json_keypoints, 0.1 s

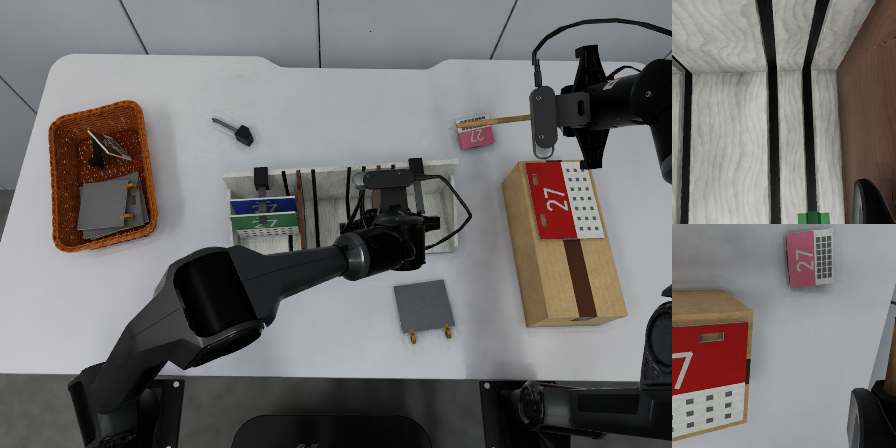R 405 -331 286, 49 5 -87, 86 12 50, 16. L 309 -85 107, 51 4 -86, 9 -100 0, 23. Camera -5 3 877, 37 -1 -93, 0 -100 1
{"right": {"points": [346.0, -337.3, 390.5, 389.7, -332.9, 277.4, 420.5, -328.5, 295.2]}, "left": {"points": [248.7, -89.9, 210.7, 311.3, -106.5, 107.4, 307.6, -63.7, 107.2]}}

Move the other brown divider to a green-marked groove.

{"right": {"points": [346.1, -337.2, 390.6, 396.6, -331.9, 281.5, 413.8, -329.5, 291.4]}, "left": {"points": [251.1, -90.0, 205.3, 313.7, -106.9, 102.0, 309.9, -63.0, 101.9]}}
